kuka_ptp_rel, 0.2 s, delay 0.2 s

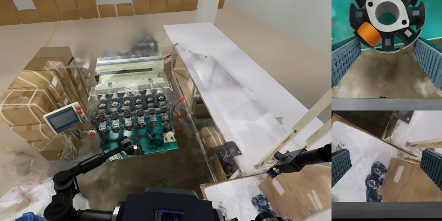R joints 55 2 -106 101 125 -20, 298 -499 532, 31 -3 -95, 62 -75 22, 84. L joints 22 56 -75 127 -59 122, 566 280 43, 42 5 -91, 10 -100 -1, 66. Camera -83 11 1297, 68 4 -73, 7 -100 1

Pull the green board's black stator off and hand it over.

L: PTP_REL {A1 -0.14, A2 -0.06, A3 -0.09, A4 -0.12, A5 -0.09, A6 0.05}
L: GRIP(25.5)
